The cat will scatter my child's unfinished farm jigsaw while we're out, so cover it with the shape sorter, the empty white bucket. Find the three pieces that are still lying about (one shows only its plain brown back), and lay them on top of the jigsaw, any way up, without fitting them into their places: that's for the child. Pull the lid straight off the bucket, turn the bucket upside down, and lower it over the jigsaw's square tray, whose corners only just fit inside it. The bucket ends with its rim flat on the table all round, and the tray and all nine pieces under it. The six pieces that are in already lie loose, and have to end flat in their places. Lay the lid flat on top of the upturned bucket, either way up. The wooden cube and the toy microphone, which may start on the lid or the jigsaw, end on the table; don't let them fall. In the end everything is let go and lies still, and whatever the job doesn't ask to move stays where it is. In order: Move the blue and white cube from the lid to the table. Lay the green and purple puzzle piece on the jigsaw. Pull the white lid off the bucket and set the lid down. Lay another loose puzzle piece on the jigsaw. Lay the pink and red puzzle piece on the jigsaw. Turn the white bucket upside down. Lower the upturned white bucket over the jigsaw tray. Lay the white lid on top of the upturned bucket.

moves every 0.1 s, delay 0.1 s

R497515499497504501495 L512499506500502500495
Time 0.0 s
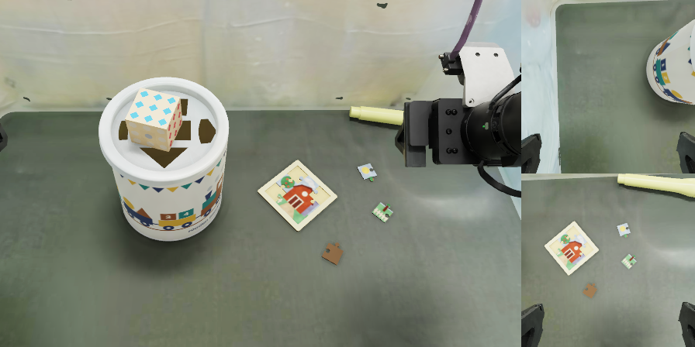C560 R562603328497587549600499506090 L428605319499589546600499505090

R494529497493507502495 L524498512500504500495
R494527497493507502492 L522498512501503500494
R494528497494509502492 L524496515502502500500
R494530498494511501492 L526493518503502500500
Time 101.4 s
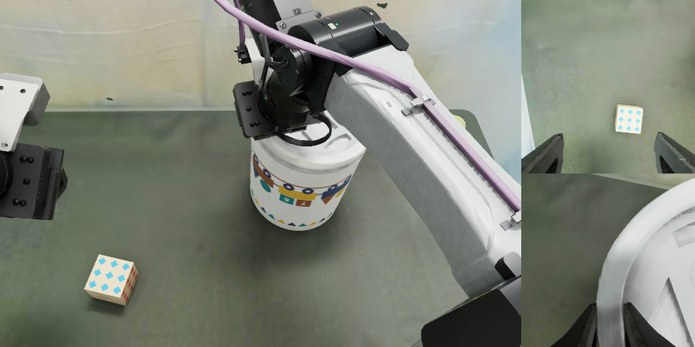C560 R511622346487591539595500531017 L448610311504589546599501490059

hold
hold
hold
hold
hold
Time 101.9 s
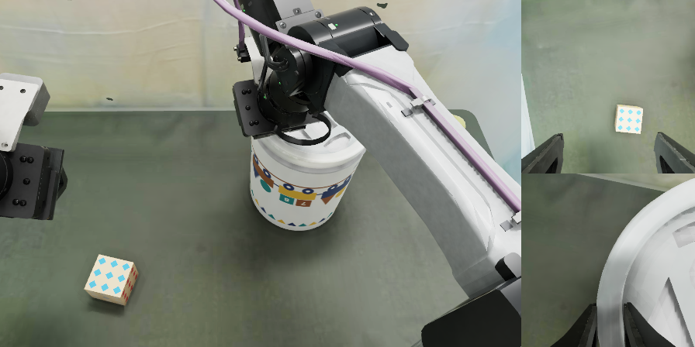C560 R511621346487591540595500531017 L448610311504589546599501490059

hold
R500500499500500499520
R500500499500500499520
R500500499499500499512
hold
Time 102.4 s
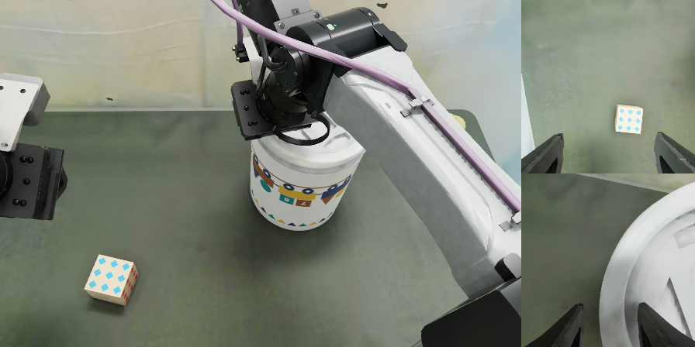C560 R510621346486591540595500531035 L448610311504589546599501490059

R502500500
R502500500
hold
hold
R501488501
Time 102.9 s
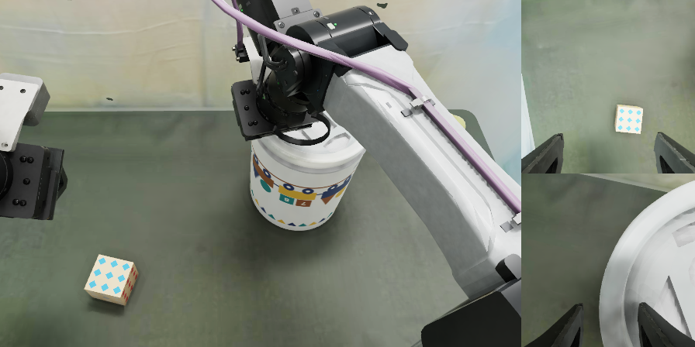C560 R510621346487591540595500531035 L448610311504589546599501490060

R501476500
R506466501500501500540
R514467499499503499540
R529483498497505498536
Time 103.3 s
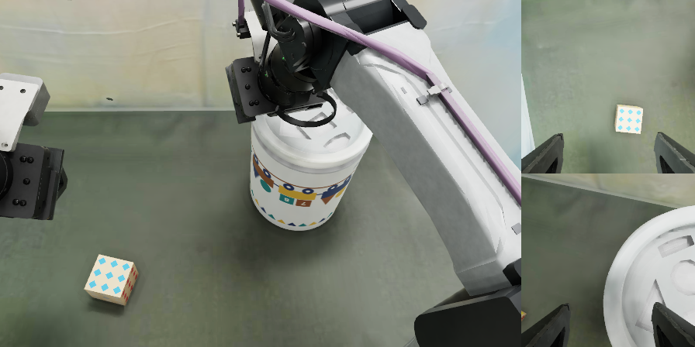C560 R510610347485589544595501531064 L448610311504589546599501490060

R541497499496506498516
R548506499496507498508
R532505496498503499500
R529502494500502500500
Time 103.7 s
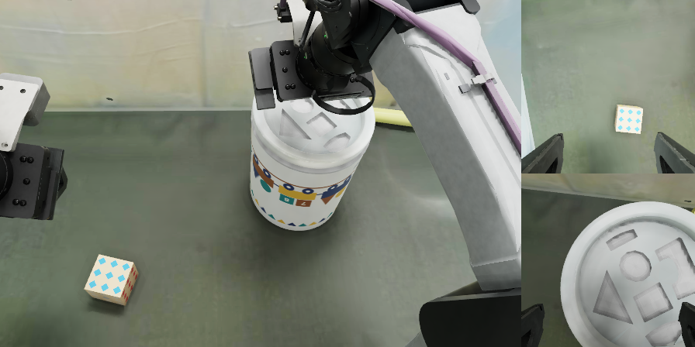C560 R523608349492590543598499521089 L448610311504589546599501490060

R528502495501501501500
R531504497501502501500
R530503501503502501500
R517502501503499502500
